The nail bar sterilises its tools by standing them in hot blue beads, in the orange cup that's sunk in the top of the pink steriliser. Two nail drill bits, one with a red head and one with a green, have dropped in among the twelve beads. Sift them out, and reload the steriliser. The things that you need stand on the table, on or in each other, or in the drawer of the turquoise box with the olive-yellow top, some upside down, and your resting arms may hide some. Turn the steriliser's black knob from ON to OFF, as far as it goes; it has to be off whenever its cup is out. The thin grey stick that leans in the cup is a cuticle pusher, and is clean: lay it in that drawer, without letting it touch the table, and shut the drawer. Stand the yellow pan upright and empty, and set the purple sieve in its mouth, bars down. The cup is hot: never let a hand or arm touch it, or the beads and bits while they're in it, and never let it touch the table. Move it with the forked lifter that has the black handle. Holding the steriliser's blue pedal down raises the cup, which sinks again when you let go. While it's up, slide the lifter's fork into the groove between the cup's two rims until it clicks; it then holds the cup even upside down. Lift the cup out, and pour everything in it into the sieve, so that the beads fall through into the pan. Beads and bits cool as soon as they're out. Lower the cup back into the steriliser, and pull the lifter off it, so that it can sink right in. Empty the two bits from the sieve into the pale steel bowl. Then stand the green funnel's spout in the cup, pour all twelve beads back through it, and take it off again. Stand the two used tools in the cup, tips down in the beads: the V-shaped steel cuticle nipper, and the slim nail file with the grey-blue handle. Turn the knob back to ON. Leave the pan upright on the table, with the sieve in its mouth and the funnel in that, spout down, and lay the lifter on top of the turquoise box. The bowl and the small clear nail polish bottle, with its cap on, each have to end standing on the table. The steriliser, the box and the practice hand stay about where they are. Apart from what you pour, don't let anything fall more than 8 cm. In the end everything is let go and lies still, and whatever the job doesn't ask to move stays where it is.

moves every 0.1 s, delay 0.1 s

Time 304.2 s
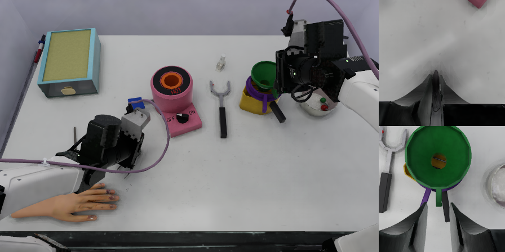C560 R560644368487571569598500519026 L464681337538568563586500448007

L495505494497500503493
L496505494497500503493
L495505494497500503493
L495501494497500502493
L495497494496500502493
L496485493496500502493
L496474494497500502493
L497462497
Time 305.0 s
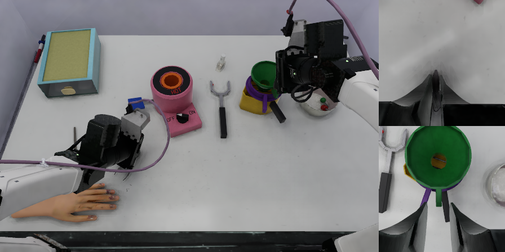C560 R560644368487571569598500519026 L463681335537571561586500449007

L500449504
L503447510505500499493
L504453510506500498493
L503468508505500499493
